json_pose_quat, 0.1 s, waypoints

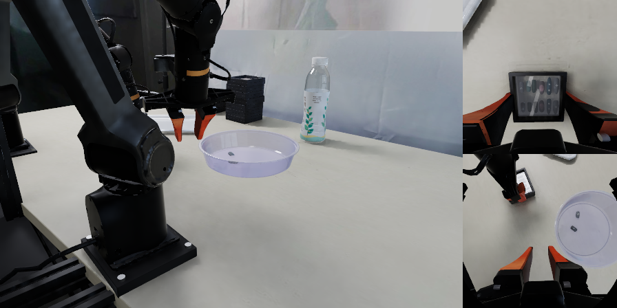R 193 -176 106, 15 31 -94, 92 -40 1, 33. L 207 33 15, 14 -1 -99, -5 -100 0, 86. Camera -194 -637 289, 69 63 -36, 67 -74 0
{"right": {"position": [0.193, -0.176, 0.106], "rotation": [0.091, -0.823, -0.541, -0.150], "gripper": 0.033}, "left": {"position": [0.207, 0.033, 0.015], "rotation": [0.003, 0.997, -0.025, 0.071], "gripper": 0.086}}

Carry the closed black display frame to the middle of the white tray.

{"right": {"rotation": [0.093, -0.822, -0.542, -0.146], "gripper": 0.034}, "left": {"position": [0.213, 0.038, 0.033], "rotation": [0.004, 0.997, -0.027, 0.071], "gripper": 0.082}}
